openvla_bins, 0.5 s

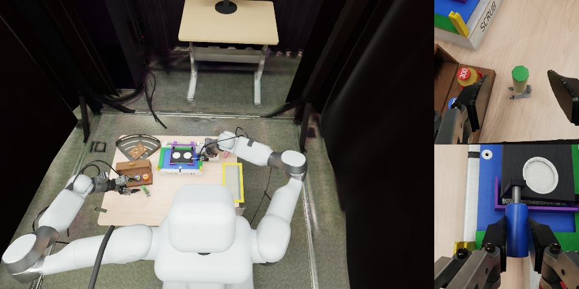R -117 84 1394, -54 33 78, 1 -92 40, 20. L -431 223 1271, 57 15 81, 41 80 -44, 56. Camera 1366, 2 -51 -86

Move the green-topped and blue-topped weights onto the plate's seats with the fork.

127 138 136 123 128 127 95 123 135 130 130 132 122 141
